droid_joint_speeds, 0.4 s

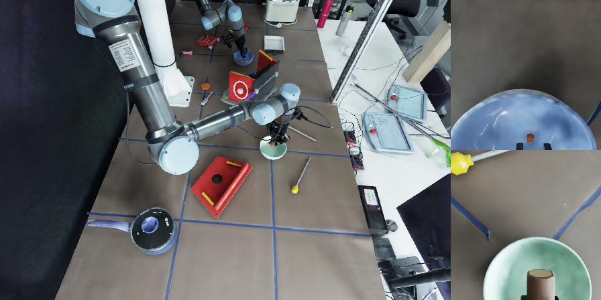R joints 57 -65 86 -83 126 1, 600 -416 100, -1 -1 -100, 66 -75 0, 26. L joints -31 -102 -108 -100 -96 -276, 428 335 52, 23 13 -97, -48 88 1, 22. Camera 404 -1125 1024, -3 57 -82, 100 7 1

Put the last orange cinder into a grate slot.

[0.00, 0.00, 0.00, 0.00, 0.00, 0.00, 1.00, 0.01, -0.03, 0.13, -0.11, 0.01, -0.01, 0.75]
